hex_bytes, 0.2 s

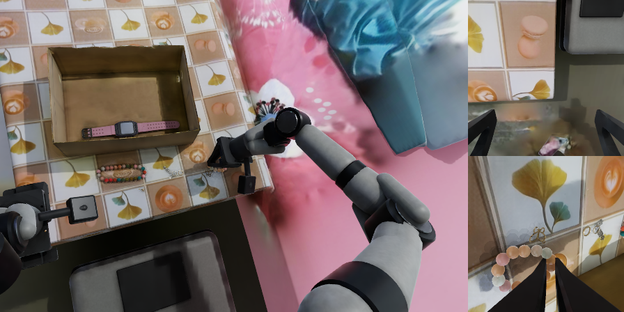R 156 763 201, -51 84 -18, -82 -54 -18, 8. L -185 667 26, 3 100 -4, 28 -5 -96, 89. Camera 798, 26 93 27, 96 -27 0

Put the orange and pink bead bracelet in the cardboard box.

7647587728007D7867F7C80080080080080080001E
